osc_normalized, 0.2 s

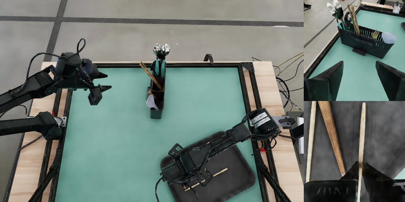R -140 -133 31, 12 -12 -99, 69 72 0, 5. L 156 206 221, 30 -75 -58, -93 -38 1, 50. Camera -298 21 1016, 42 0 -91, 0 -100 -1

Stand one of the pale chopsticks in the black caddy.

[0.001, -0.004, 0.064, 0.000, 0.000, 0.000, 1.00, 0.000, 0.000, 0.000, 0.000, 0.000, 0.000, -0.26]
